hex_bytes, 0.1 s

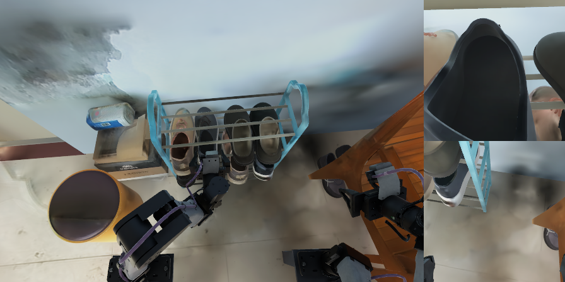R 398 613 134, -18 75 63, 96 0 27, 89. L -24 746 289, -7 19 98, 100 1 7, 89. Camera 1276, -2 91 42, 100 2 0

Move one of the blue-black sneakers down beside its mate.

8008008008008008000007F8801804800800800005
